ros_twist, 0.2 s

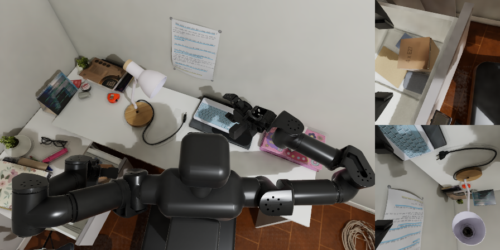R 401 -106 217, 61 71 -35, 27 23 93, 101. L 129 504 -44, 20 15 -97, -98 2 -20, 103. Camera -164 47 1064, 47 1 -88, 3 -100 1

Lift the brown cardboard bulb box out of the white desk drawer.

right_twist: {linear: {x: 0.000, y: 0.000, z: 0.000}, angular: {x: 0.00, y: 0.00, z: 0.00}}
right_gripper: {position: 0.102}
left_twist: {linear: {x: 0.051, y: -0.071, z: -0.020}, angular: {x: -0.42, y: 0.61, z: -0.06}}
left_gripper: {position: 0.102}
